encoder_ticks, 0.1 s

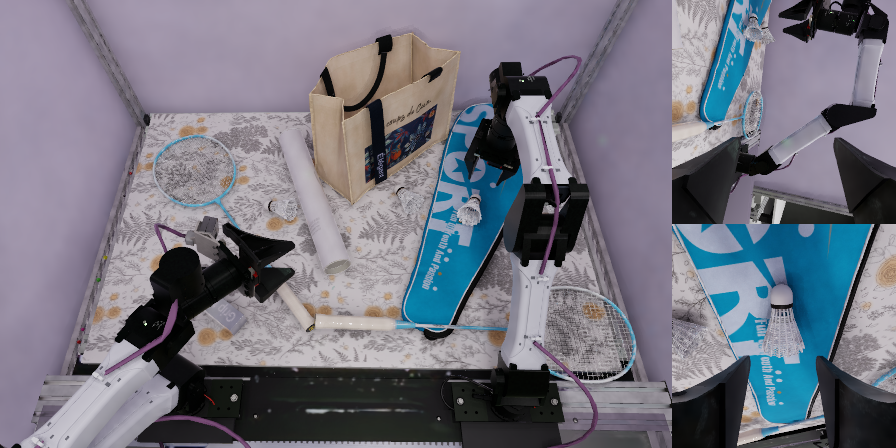R joints -1 133 133 -81 4 26, 453 -305 134, 16 -7 -98, -44 -90 -1, 55. L joints -29 32 23 -4 16 -85, 196 104 238, 69 -70 -21, 13 -16 98, 79. Camera -176 -14 975, 51 4 -86, 2 -100 -3
2039,3565,3563,1129,2092,2339,55,1716,2416,2315,2004,2233,1076,79

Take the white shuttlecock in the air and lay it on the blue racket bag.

2046,3525,3513,1185,2124,2351,56,1716,2416,2315,2004,2233,1076,79
